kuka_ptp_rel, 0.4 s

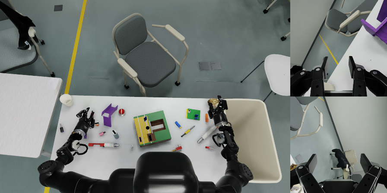R joints 23 -22 60 44 -22 15 20, 548 -371 212, 98 12 -13, 16 -32 93, 87. L joints -21 44 -30 -62 -13 -16 -20, 451 410 141, 93 -12 -36, -37 -51 -77, 43. Camera 28 29 1372, 41 3 -91, 6 -100 0

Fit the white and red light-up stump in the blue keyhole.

L: PTP_REL {A1 0.54, A2 10.38, A3 -0.64, A4 -14.04, A5 -1.53, A6 9.30, A7 14.67}
L: GRIP(43.3)
